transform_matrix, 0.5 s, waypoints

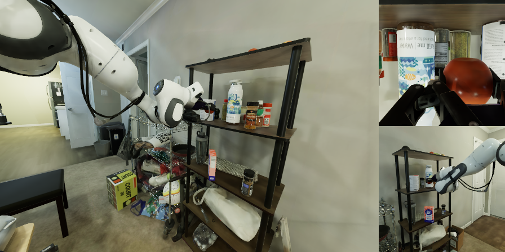R 865 67 83, 97 2 -25, -2 100 -1, 53. Camera 289 -379 124, 67 71 -20, 73 -68 5
matrix: -0.252 -0.018 0.968 0.865 -0.010 1.000 0.016 0.067 -0.968 -0.006 -0.252 0.083; gripper: 0.053

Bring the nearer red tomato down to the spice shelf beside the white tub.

matrix: -0.228 -0.026 0.973 0.924 -0.011 1.000 0.024 0.075 -0.974 -0.005 -0.228 0.049; gripper: 0.013
